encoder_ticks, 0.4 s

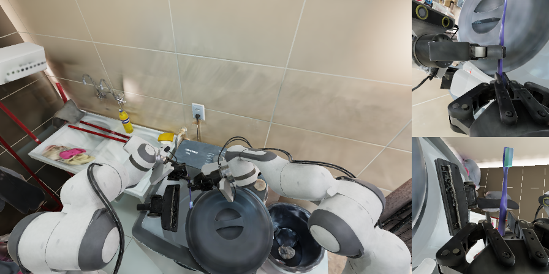R joints 33 18 4 -117 92 125 -41, 433 157 169, -16 92 -35, -3 35 94, 35. L joints -1 -2 -4 -131 -51 116 15, 477 178 175, -8 -69 -72, -15 72 -67, 7. Camera -69 58 1034, 70 3 -71, 1 -100 -3
2419,2257,2097,716,3096,3472,1587,35,2037,2024,1998,559,1463,3369,2224,7

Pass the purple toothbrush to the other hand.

2415,2271,2102,735,3101,3459,1581,0,2037,2023,1999,558,1464,3367,2224,0
